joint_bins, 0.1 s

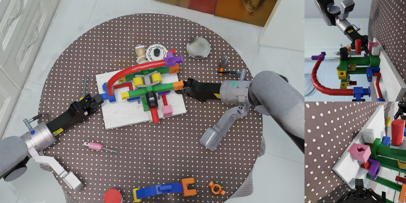R joints 62 36 -92 -59 -39 -41 -4, 510 -54 34, 20 79 -58, 15 56 82, 0. L joints -37 53 85 -75 39 -14 46, 452 150 83, 63 -78 -1, -2 0 -100, 11. Camera 123 -6 1075, 32 2 -95, 6 -100 0

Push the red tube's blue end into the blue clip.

128 127 128 128 128 128 128 0 128 123 128 132 128 129 128 0
